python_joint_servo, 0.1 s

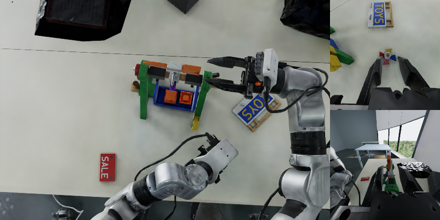R joints -77 -47 38 42 64 10 78, 364 -50 274, 7 100 0, 100 -7 3, 31. L joints -36 -6 -39 -12 -50 76 43, 242 -121 31, 50 -50 -71, -70 -71 1, 32. Camera 145 19 834, 24 2 -97, 10 -100 0
right.servo_j([-1.341, -0.825, 0.661, 0.737, 1.110, 0.173, 1.363])
right.gripper.move(0.031)
left.servo_j([-0.627, -0.096, -0.685, -0.204, -0.871, 1.322, 0.743])
left.gripper.move(0.032)

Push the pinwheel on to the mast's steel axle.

right.gripper.move(0.032)
left.servo_j([-0.658, -0.050, -0.731, -0.159, -0.901, 1.232, 0.742])
left.gripper.move(0.034)
